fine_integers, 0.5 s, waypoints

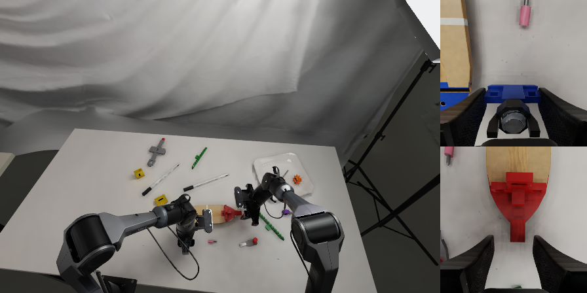R 327 -117 45, -8 36 -93, 99 16 -2, 44. L 210 83 49, -1 1 -100, -99 -17 0, 60. Camera -70 -37 919, 64 3 -77, 9 -100 3
32664,-11734,4500,-18351,-21430,-3301,4438,21045,8273,4924,-23945,20232,228,5974

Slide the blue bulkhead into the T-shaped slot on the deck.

32882,-10940,2898,-18416,-21549,-3399,4438,22094,8349,4595,-23783,20296,226,4838
